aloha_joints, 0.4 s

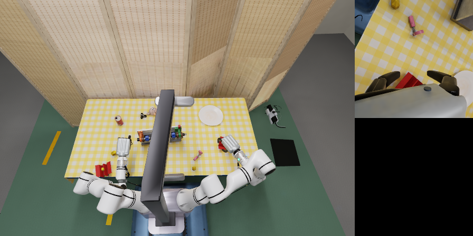R joints 28 -54 -19 -88 -93 84 11, 339 -368 193, 19 32 -93, 86 41 32, 47, tips -7 66 135, -6 134 142, -14 89 85, -32 88 81, -51 93 79. L joints -25 -96 -2 -98 76 101 55, 400 241 191, 65 -24 -73, 73 -8 68, 33, tips 13 68 134, 16 124 141, 20 86 84, 37 87 77, 56 94 73. Camera -163 -44 1365, 53 -3 -85, -5 -100 1
[-0.431, -1.668, -0.032, -1.713, 1.328, 1.766, 0.961, 0.32, 0.013, 0.068, 0.134, 0.016, 0.124, 0.141, 0.020, 0.086, 0.084, 0.037, 0.087, 0.077, 0.056, 0.094, 0.073, 0.482, -0.935, -0.339, -1.537, -1.615, 1.473, 0.192, 0.46, -0.007, 0.066, 0.135, -0.006, 0.134, 0.142, -0.014, 0.089, 0.085, -0.032, 0.088, 0.081, -0.051, 0.093, 0.079]

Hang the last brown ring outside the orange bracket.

[-0.439, -1.816, -0.054, -1.564, 1.387, 1.833, 0.988, 0.00, 0.013, 0.068, 0.134, 0.016, 0.124, 0.141, 0.020, 0.086, 0.084, 0.037, 0.087, 0.077, 0.056, 0.094, 0.073, 0.482, -0.935, -0.339, -1.537, -1.615, 1.473, 0.192, 0.50, -0.007, 0.067, 0.134, -0.006, 0.133, 0.142, -0.014, 0.089, 0.085, -0.032, 0.088, 0.081, -0.051, 0.093, 0.079]
